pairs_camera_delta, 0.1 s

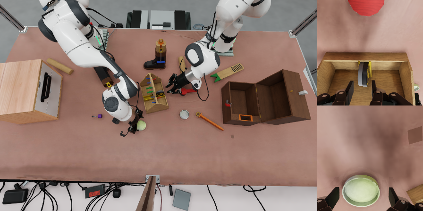R -124 124 929, 23 37 90, 33 -90 28, 88. L 63 -108 917, -63 34 69, 20 94 -28, 35. Camera 936, 0 -32 -95

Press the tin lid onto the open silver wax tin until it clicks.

R: position x=+4 y=+9 z=+3 rotation rx=-1.2 ry=-0.3 rz=-0.4 grip=+1 | L: position x=+0 y=+0 z=+0 rotation rx=+0.0 ry=-0.1 rz=+0.0 grip=-1
